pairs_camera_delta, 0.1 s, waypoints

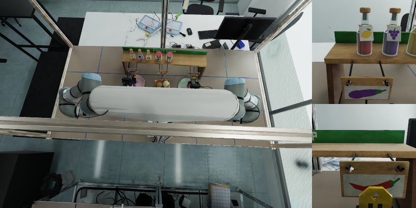R 401 -263 1506, 7 -85 52, 100 6 -3, 44. L -262 -289 1439, 6 -77 64, 100 6 -3, 62. Camera 1540, -1 -29 -96

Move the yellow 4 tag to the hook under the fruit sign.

R: position x=+0 y=-2 z=-3 rotation rx=-0.2 ry=-0.1 rz=-0.4 grip=-13 | L: position x=+0 y=+0 z=-1 grip=+1
